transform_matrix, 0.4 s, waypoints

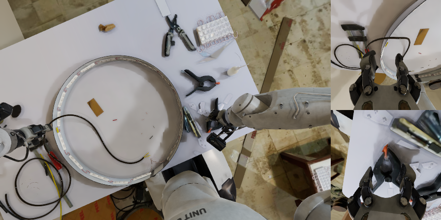R 201 -226 17, -14 24 -96, 88 48 0, 76. L 448 405 141, 4 2 -100, 18 -98 -1, 52. Camera 341 -40 759, 0 0 -100, -40 -91 0
right matrix: -0.463 0.876 -0.136 0.201 0.843 0.482 0.240 -0.226 0.276 -0.003 -0.961 0.017; gripper: 0.076
left matrix: 0.983 0.182 0.037 0.448 0.181 -0.983 0.020 0.405 0.040 -0.013 -0.999 0.141; gripper: 0.052

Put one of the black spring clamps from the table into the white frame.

right matrix: -0.465 0.875 -0.133 0.216 0.841 0.484 0.242 -0.201 0.276 0.001 -0.961 0.079; gripper: 0.057
left matrix: 0.983 0.182 0.036 0.448 0.182 -0.983 0.021 0.405 0.040 -0.014 -0.999 0.141; gripper: 0.053
